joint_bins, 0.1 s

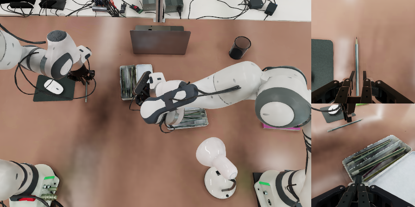R joints 34 53 31 -104 39 199 -62, 422 116 36, 30 61 -74, 91 -43 1, 1. L joints -10 20 -6 -135 6 154 -28, 490 386 36, 0 -1 -100, 14 -99 1, 20. Camera -23 14 965, 39 0 -92, 3 -100 1

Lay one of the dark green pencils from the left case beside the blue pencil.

128 128 128 128 128 128 128 1 125 127 125 134 128 121 124 59
